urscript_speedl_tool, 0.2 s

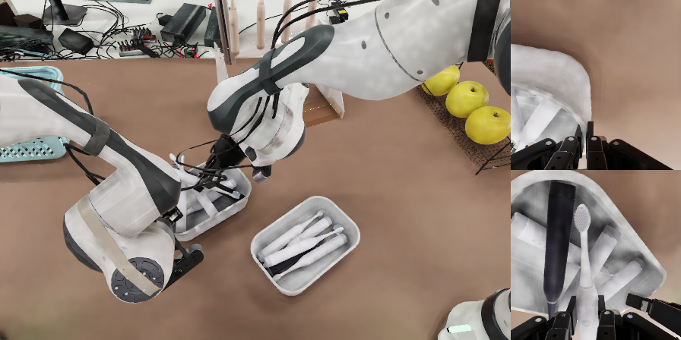R -136 673 457, -60 78 -16, -6 -25 -97, 24. L -231 707 372, -20 73 65, -80 27 -54, 7. Camera 769, 0 80 59, 100 0 0

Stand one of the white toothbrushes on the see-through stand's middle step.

speedl(in_tool([-0.093, 0.037, -0.121, 0.00, 0.00, 0.00]), a=5) # right
rq_move(254) # right
speedl(in_tool([0.000, 0.000, 0.000, 0.00, 0.00, 0.00]), a=5) # left
rq_move(255) # left
